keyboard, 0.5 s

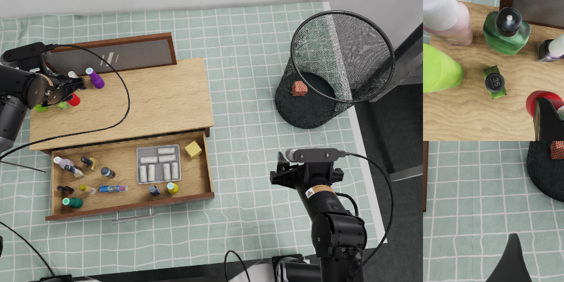R 191 627 146, -4 71 71, 100 0 5, 61. L -339 631 303, -14 90 40, 96 1 29, 17. Camera 842, 1 96 28, 100 -1 0

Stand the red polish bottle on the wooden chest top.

L> a3 f18 w3 x17
